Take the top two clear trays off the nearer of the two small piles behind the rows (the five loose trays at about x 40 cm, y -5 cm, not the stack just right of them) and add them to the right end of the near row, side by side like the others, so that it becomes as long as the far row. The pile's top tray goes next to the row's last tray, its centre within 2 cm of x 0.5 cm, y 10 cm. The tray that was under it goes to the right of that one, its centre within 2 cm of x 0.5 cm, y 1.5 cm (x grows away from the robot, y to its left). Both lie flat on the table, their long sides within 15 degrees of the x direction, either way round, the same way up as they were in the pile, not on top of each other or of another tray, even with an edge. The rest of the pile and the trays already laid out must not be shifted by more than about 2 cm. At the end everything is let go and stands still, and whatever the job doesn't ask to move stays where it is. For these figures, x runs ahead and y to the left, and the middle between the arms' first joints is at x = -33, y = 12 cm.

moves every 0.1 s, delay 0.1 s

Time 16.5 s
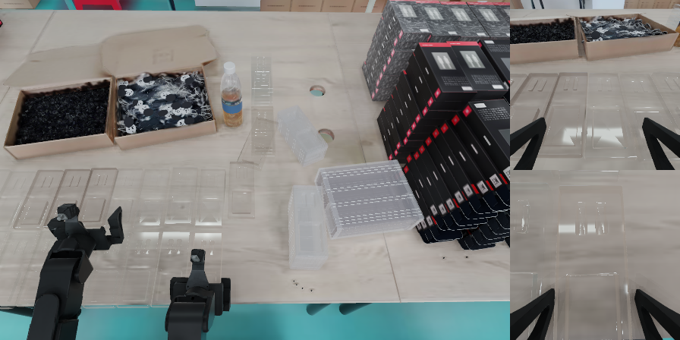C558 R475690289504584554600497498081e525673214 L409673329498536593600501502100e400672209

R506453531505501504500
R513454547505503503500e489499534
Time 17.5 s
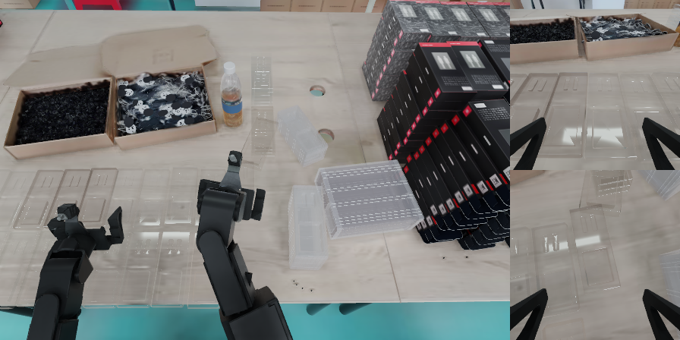C558 R494665337512582556598500479098e518666252 L409673329498536593600501502100e400672209

R520493565499508500500
R519496566499508500500
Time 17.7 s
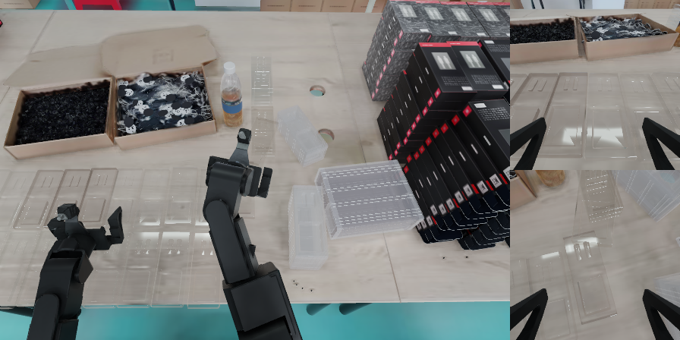C558 R498662350516582556596500474098e518661262 L409673329498536593600501502100e400672209

R515501562498506500500e503462549
R512504558497504500500e504460546
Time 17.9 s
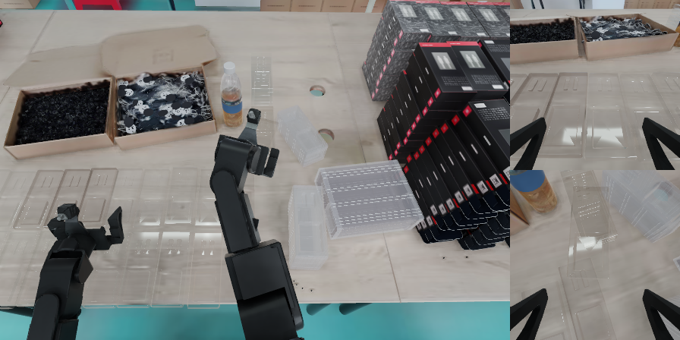C558 R502662363518581555595501468098e518654271 L409673329498536593600501502100e400672209

R512514542498502497500
R511525527498501498500
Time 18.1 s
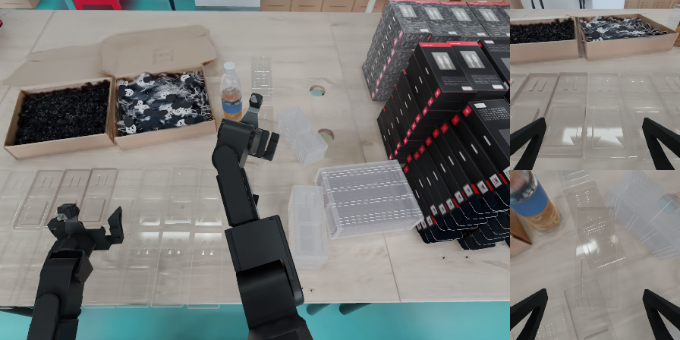C558 R503662375519581556594501467098e518647279 L409673329498536593600501502100e400672209

R506530510497500500500
R502524502496500500500
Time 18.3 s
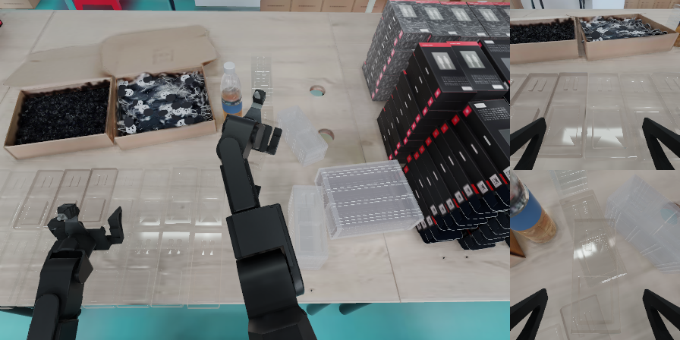C558 R506667379520581555594500466098e518645282 L409673329498536593600501502100e400672209

R500507502e505496503
R498500502e505496503
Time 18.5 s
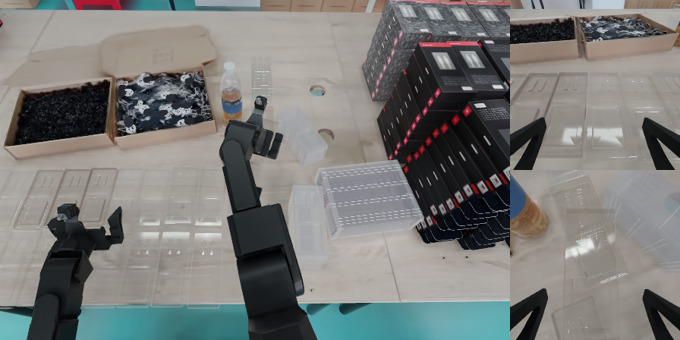C558 R506672379519583552594500466098e518645282 L409673329498536593600501502100e400672209

R500494503
R503493504
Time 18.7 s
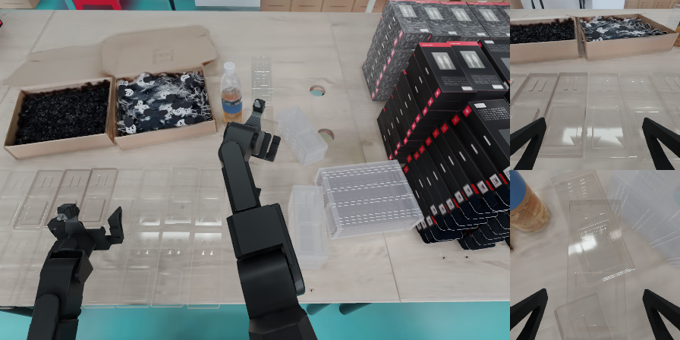C558 R505673378518584552594500466098e519645282 L409673329498536593600501502100e400672209

R502493504
R502493504
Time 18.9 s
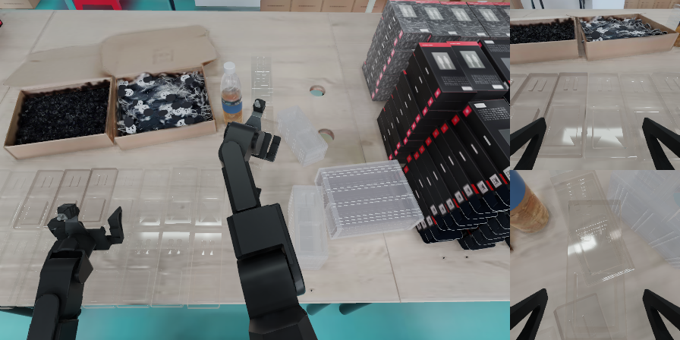C558 R505673378519584552594500466098e519644282 L409673329498536593600501502100e400672209

R501494503
R501496502
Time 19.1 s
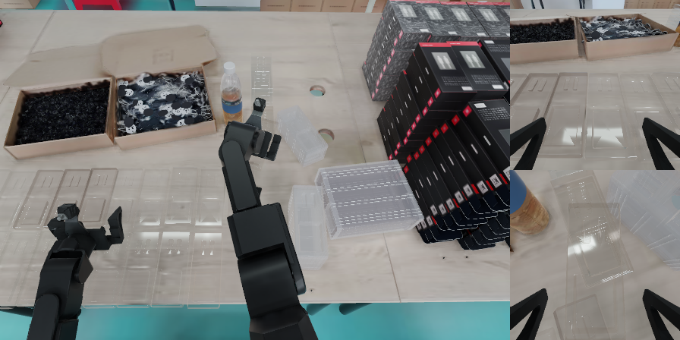C558 R505672379519583552594500466098e519644282 L409673329498536593600501502100e400672209

R500498501
R500498501
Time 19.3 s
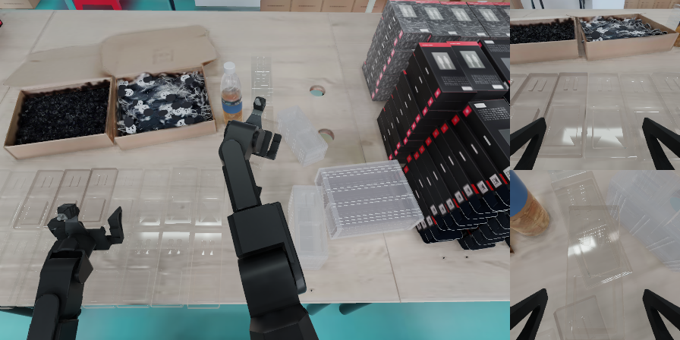C558 R506672379519583553594500466098e519644282 L409673329498536593600501502100e400672209

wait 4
R500504501
R500509501
R500516500
